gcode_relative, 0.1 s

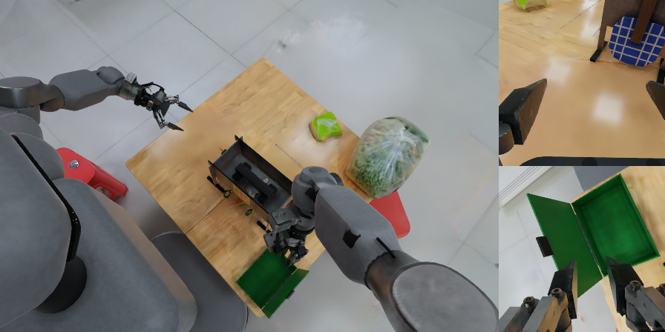R 294 -189 226, -37 -21 -90, 26 91 -32, 29. L 403 412 123, 42 -82 -38, -88 -48 5, 87. Camera 171 -177 1111, 26 28 -93, 73 -68 0

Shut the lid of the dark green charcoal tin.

T1 G91 G1 X-3.0 Y-4.9 Z-1.8 A-0.5 B0.3 C1.5 S28.1
T2 G91 G1 X0.0 Y0.0 Z0.0 A0.0 B0.0 C0.0 S87.9
